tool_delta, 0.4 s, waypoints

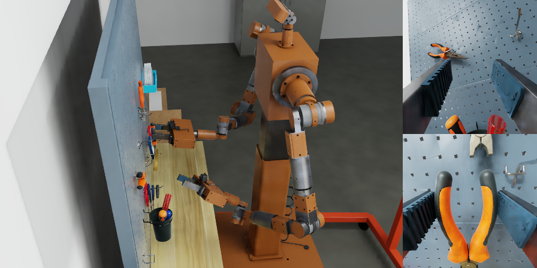R -193 1015 1504, -97 -18 -15, -15 0 99, 59. L -65 1061 1244, -79 -58 -19, -39 24 89, 42. Camera 1452, 0 56 83, 100 0 0

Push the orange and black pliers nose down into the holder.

R500500500500500500459 L500500500500500500499
